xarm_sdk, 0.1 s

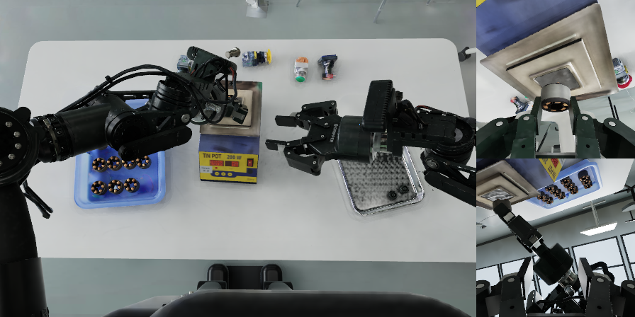R 355 -47 272, 22 89 -40, -92 33 22, 51. L 472 44 155, 45 -29 -85, 50 86 -3, 33. Camera 135 1 859, 28 3 -96, 2 -100 -3
right.set_servo_cartesian([354.8, -47.3, 271.8, 151.0, 62.8, -135.8])
right.set_gripper_position(492)
left.set_servo_cartesian([471.6, 44.1, 155.2, -178.1, 32.2, 150.8])
left.set_gripper_position(324)

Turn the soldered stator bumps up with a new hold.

right.set_servo_cartesian([366.9, -43.2, 271.7, 152.5, 63.6, -134.1])
right.set_gripper_position(499)
left.set_servo_cartesian([467.0, 43.5, 182.5, -173.9, 31.4, 155.3])
left.set_gripper_position(212)
